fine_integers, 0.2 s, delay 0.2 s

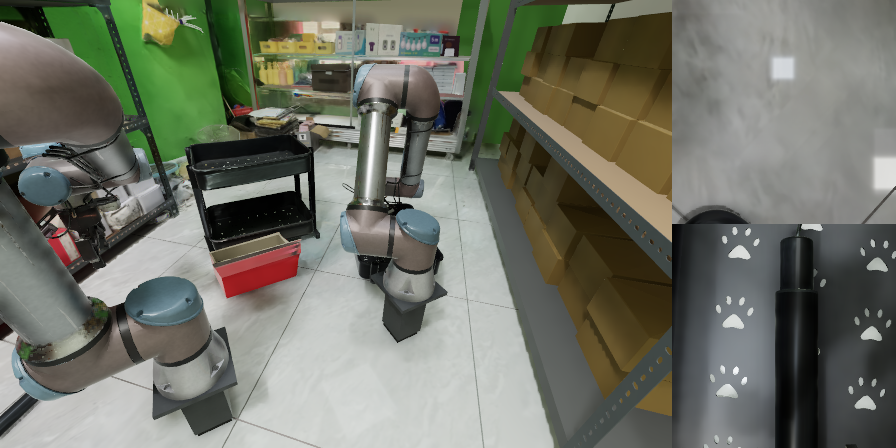R 467 -481 83, 0 -1 -100, -29 -96 1, 42. L 360 476 321, 0 -1 -100, -100 0 0, 87. Camera -499 191 835, 76 -38 -53, -44 -90 0
46721,-48107,8264,31025,-4563,-7,4207,35971,47635,32074,22174,-22187,56,8695

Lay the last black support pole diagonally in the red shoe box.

46729,-48422,7771,31015,-4638,13,4179,35973,47643,32092,22170,-22187,44,8751
